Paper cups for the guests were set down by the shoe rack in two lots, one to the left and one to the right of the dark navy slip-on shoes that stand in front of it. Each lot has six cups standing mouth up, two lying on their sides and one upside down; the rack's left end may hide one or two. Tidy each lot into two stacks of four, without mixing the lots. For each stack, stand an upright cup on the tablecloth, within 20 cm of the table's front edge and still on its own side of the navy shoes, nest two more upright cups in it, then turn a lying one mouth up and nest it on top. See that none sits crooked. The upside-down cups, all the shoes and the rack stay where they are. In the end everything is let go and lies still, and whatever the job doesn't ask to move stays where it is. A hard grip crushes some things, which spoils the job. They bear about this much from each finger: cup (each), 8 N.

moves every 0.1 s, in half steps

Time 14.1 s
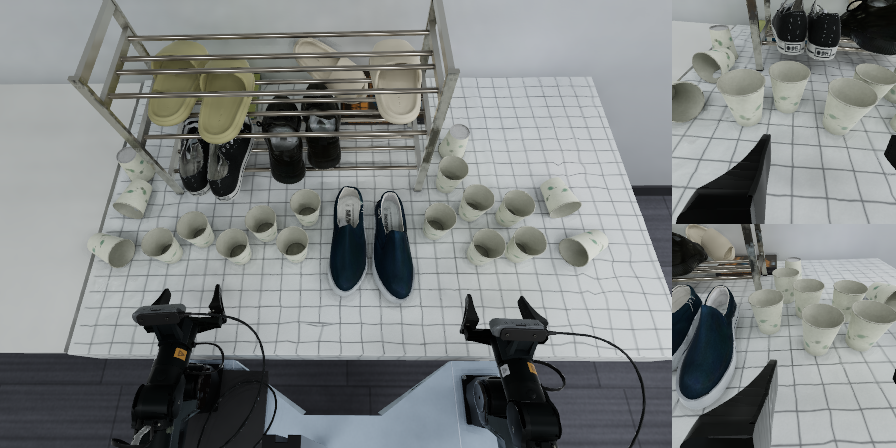C566 R576687291505538593600500495100 L421690297497541591600496505100

R500506502494500499500 L500504500496500500500
R500514504488500501500 L500510500492500499500
R499516512476500499500 L502514502484500500500
R500512520468500501500 L502518504478500500500
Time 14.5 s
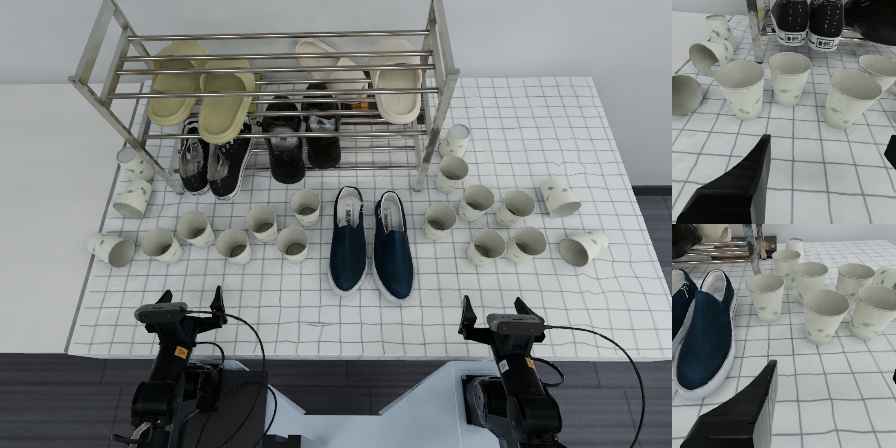C566 R575691292504548588600500495100 L421693297497547588600497505100

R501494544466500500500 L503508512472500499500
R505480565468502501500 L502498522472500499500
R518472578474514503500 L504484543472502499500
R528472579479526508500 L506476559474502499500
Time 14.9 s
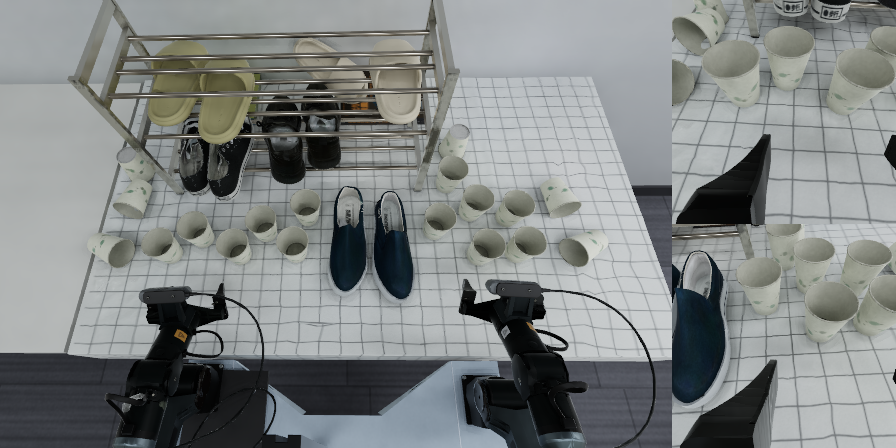C566 R577690300506565575600501491100 L422694300498564577600499504100

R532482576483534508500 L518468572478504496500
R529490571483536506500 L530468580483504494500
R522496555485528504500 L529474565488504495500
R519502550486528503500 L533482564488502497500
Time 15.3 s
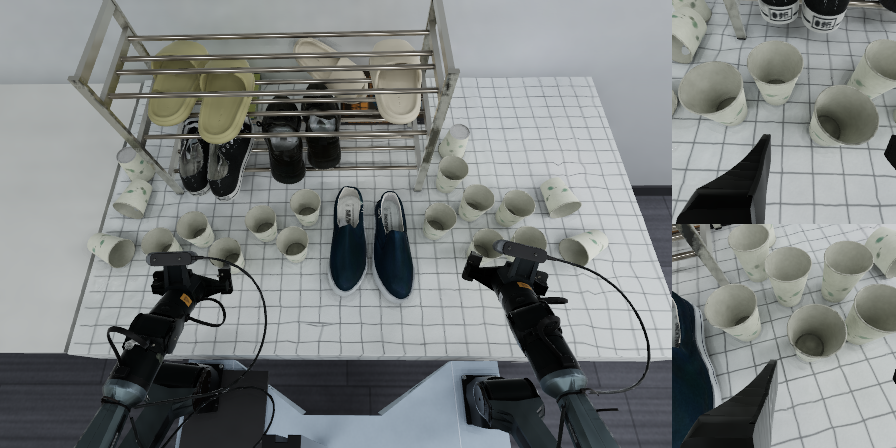C566 R581688311516573567596504473100 L425690311501572569600497502100

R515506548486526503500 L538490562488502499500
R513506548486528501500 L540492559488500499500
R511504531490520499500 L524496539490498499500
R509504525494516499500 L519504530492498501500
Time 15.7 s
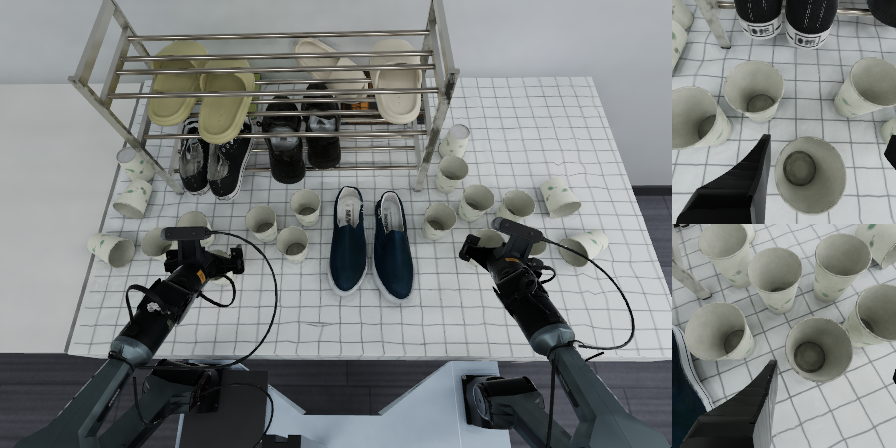C566 R582690318523578558592503460100 L431688319502576565600497501100

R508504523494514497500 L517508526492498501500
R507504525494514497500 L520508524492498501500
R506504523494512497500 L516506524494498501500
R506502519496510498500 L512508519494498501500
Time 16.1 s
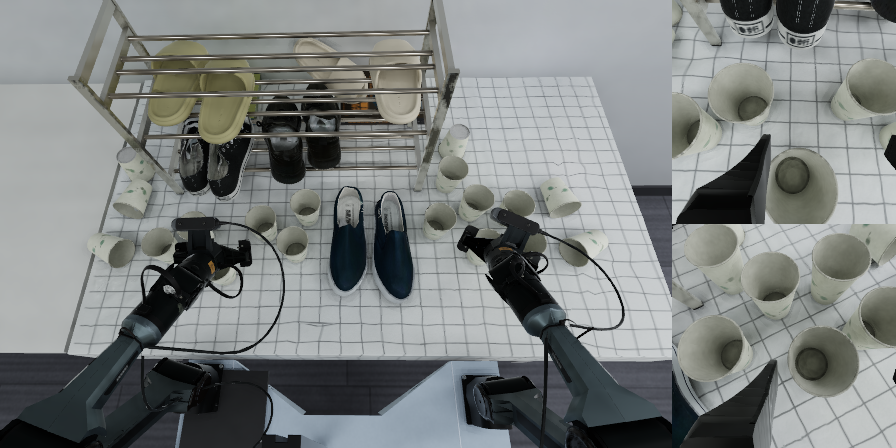C566 R582691321526580554589502454100 L434690323501579562600497501100

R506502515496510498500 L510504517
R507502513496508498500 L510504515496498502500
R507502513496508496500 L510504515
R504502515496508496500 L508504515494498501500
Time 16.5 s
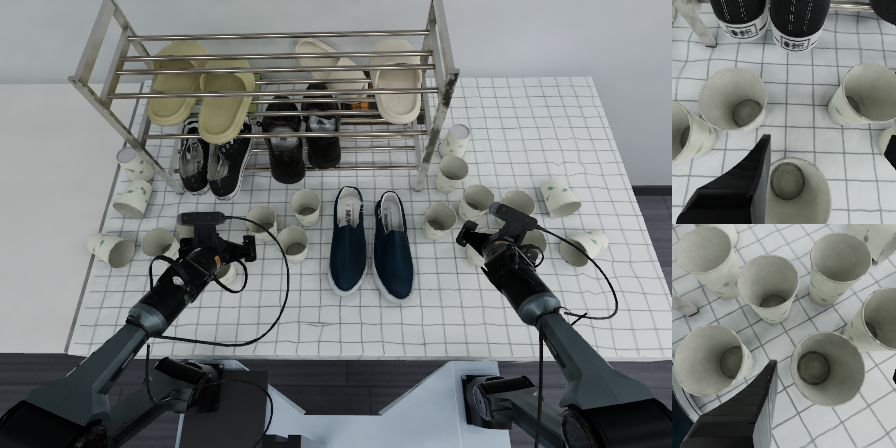C566 R582692323529581551586501450100 L436690325501580560600498502100

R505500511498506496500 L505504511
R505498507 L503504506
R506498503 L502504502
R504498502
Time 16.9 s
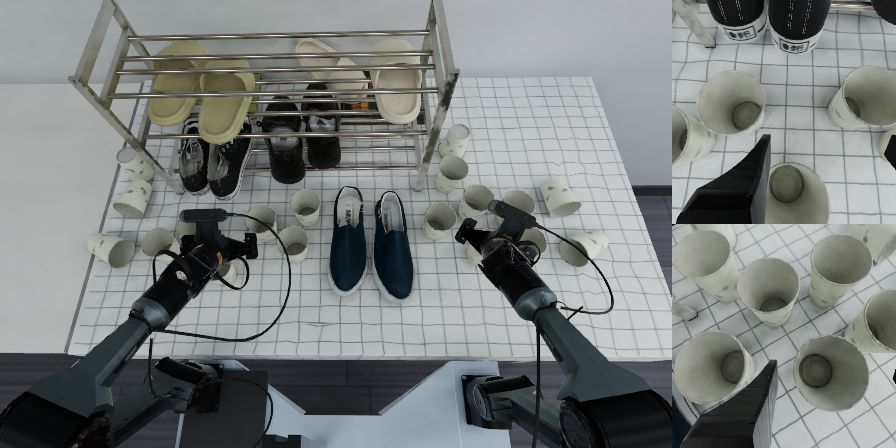C566 R582692324530581551586501448100 L436691326500581559600498502100

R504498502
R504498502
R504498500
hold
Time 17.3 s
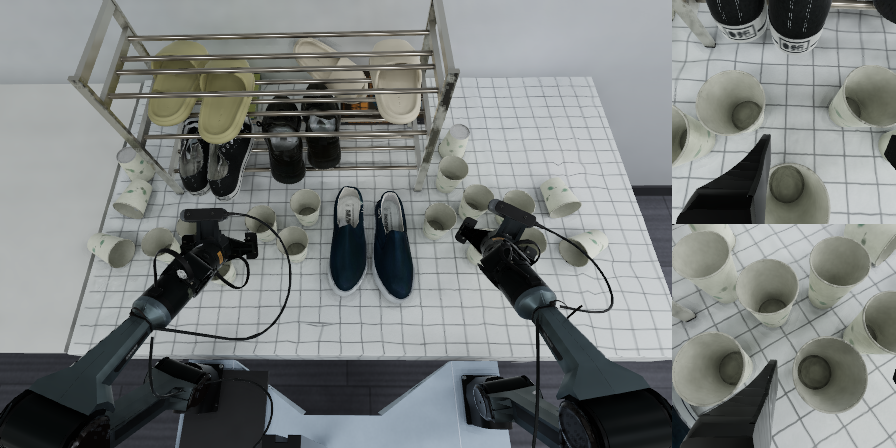C566 R583692324531580551586500448100 L436691327500581559600499502100

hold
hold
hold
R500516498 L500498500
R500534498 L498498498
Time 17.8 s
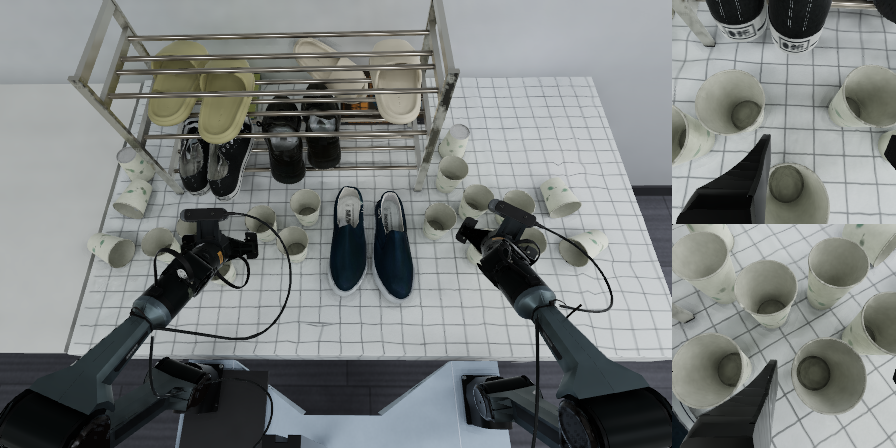C566 R583693324532580551585499448100 L436691326500581558600499503100

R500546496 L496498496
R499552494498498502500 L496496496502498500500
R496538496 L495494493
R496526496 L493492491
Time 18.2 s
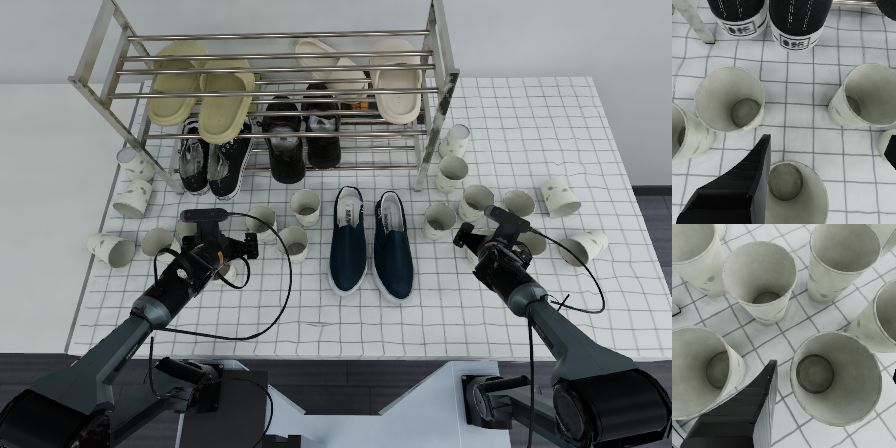C566 R583699324532580550585498448100 L436691326499581558600498504100

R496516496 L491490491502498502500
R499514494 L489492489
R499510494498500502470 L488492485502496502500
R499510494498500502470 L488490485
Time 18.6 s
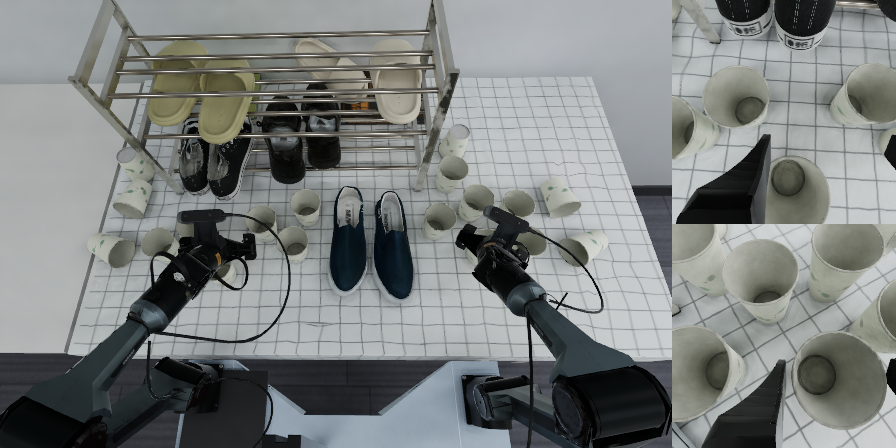C566 R583700325532580550585499448079 L435690325498581558600499505100

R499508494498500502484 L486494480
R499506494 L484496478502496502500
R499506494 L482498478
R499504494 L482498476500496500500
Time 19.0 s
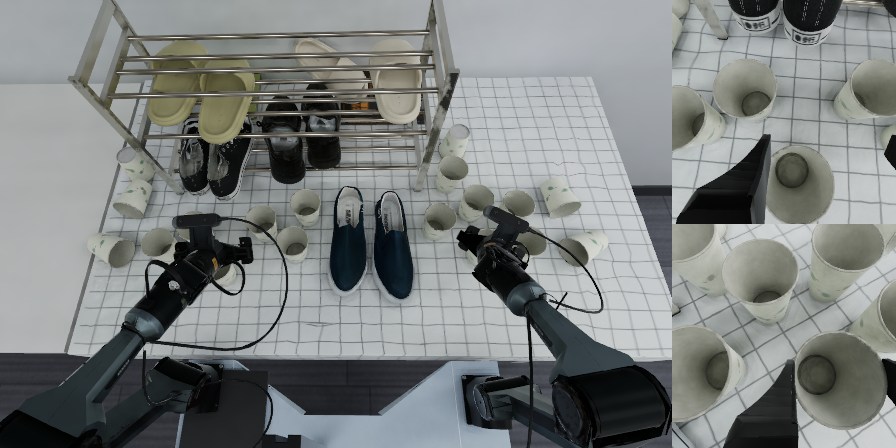C566 R583700325532580550585499448072 L433689322497581558600499507100

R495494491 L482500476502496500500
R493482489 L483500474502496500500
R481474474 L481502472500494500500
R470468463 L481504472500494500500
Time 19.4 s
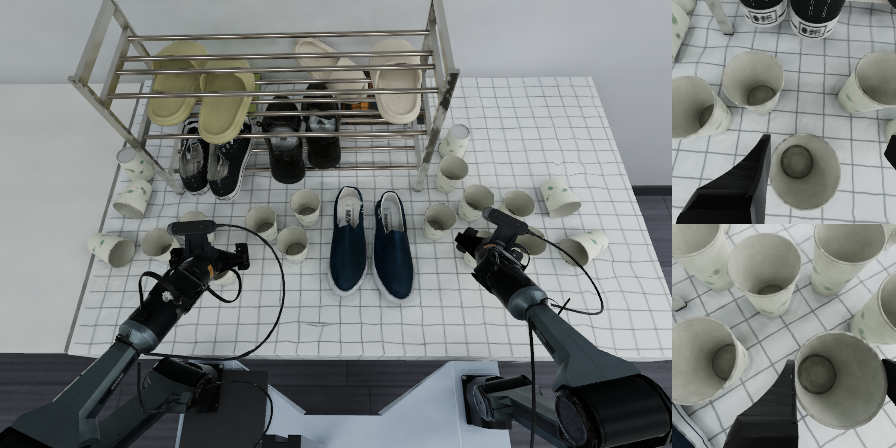C566 R580698322530581550586500448072 L432689319496581559600499507100

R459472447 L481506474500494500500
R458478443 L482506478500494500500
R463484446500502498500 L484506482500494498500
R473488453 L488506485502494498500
